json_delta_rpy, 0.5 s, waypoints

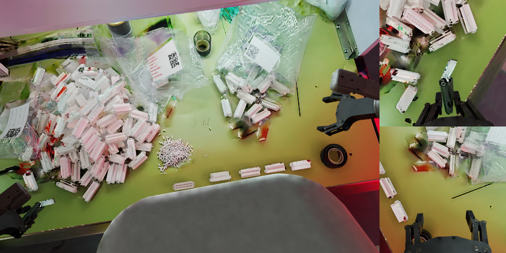R 304 -338 119, 21 46 -86, 91 -42 0, 72. L 176 430 53, 22 -31 -93, -82 -57 0, 20. Camera 117 33 889, 26 -4 -97, -15 -99 0

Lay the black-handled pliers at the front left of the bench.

{"right": {"position": {"x": -0.2, "y": -0.1, "z": -0.2}, "rotation": {"roll": -0.1, "pitch": 0.0, "yaw": -0.1}, "grip": 1.00}, "left": {"position": {"x": -4.7, "y": -58.8, "z": 3.8}, "rotation": {"roll": 0.0, "pitch": 0.4, "yaw": -31.6}, "grip": 0.00}}
